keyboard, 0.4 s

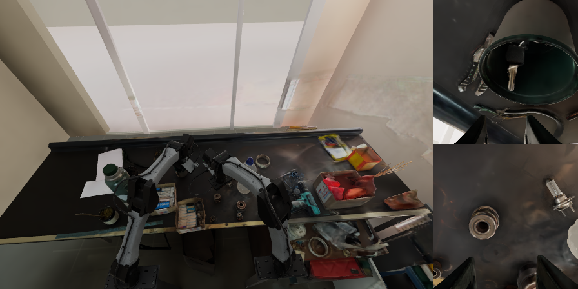R 13 777 434, -1 99 13, 82 -7 57, 44. L -223 796 599, -28 87 41, -53 22 -82, 29. Camera 907, 0 74 68, 100 0 0

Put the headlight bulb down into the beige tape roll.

R> d8 r6 w13 k1 q15 l5
